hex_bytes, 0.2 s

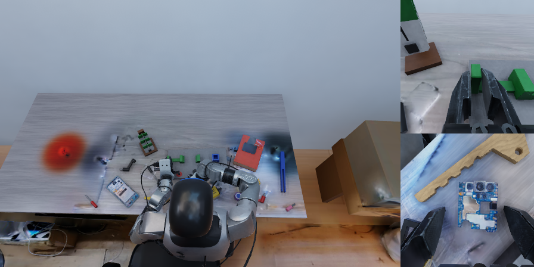R -53 1037 282, -35 87 -36, -71 1 71, 71. L -174 1000 431, -3 27 96, 100 0 3, 11. Camera 1049, -2 87 50, 100 2 0

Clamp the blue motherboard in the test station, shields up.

7F97FF7FF8047FB80A243800800800800800800FFF
